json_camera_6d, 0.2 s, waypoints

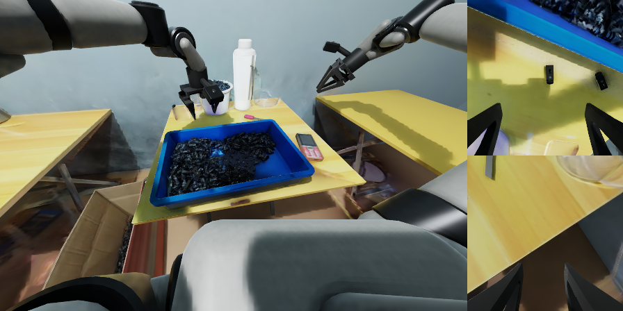R 337 -263 509, -52 42 74, 40 -65 65, 37. L -103 -150 458, 0 69 72, -82 42 -40, 74. Base. Camera 806, 0 -70 -71
{"right": {"position": [0.337, -0.263, 0.509], "rotation": [-0.754, -0.634, -0.171, 0.400, -0.650, 0.647], "gripper": 0.037}, "left": {"position": [-0.103, -0.150, 0.458], "rotation": [0.578, 0.591, -0.563, -0.816, 0.416, -0.401], "gripper": 0.074}, "base": [0.000, 0.000, 0.000]}

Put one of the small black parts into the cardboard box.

{"right": {"position": [0.337, -0.263, 0.509], "rotation": [-0.754, -0.635, -0.171, 0.399, -0.649, 0.648], "gripper": 0.038}, "left": {"position": [-0.109, -0.146, 0.462], "rotation": [0.590, 0.572, -0.570, -0.807, 0.426, -0.408], "gripper": 0.074}, "base": [0.000, 0.000, 0.000]}
